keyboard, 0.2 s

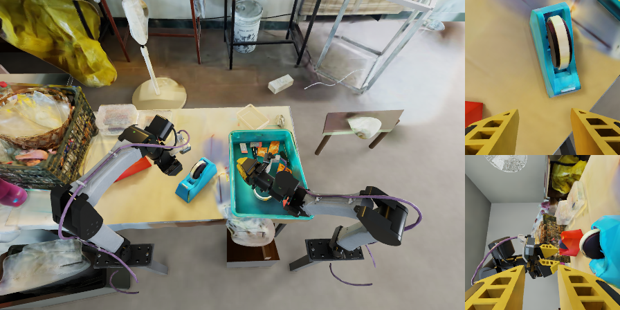R 43 765 408, -77 2 64, 2 100 -1, 27. L -205 813 426, 25 96 14, 64 -5 -77, 46. Camera 987, 2 87 50, 100 -2 0

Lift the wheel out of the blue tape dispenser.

L> d41 f8 s3 q3
